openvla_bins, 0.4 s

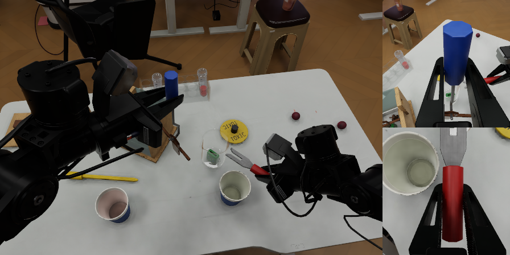R 170 110 614, -51 8 86, 63 -65 43, 20. L -30 -53 422, 74 -44 50, 66 61 -44, 20. Camera 688, 0 -55 -84

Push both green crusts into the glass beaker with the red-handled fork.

128 128 128 128 128 128 0 97 148 120 128 135 139 0
